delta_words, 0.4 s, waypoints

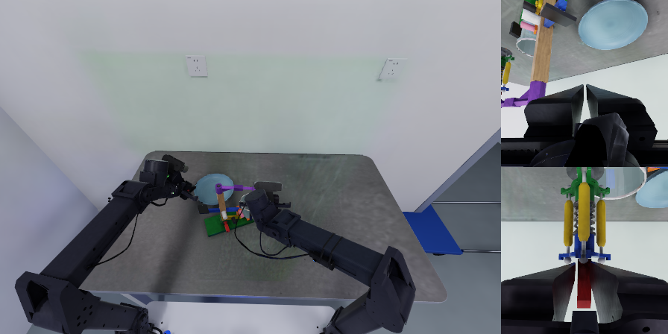R 51 613 458, 3 48 88, -100 0 3, 14. L -209 588 478, 42 67 61, -83 0 56, 0. Camera 849, 0 71 70, 100 0 0

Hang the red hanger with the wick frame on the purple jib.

R left 10 up 1 away 1 tipaway 0 close 14 L right 0 tipaway 0
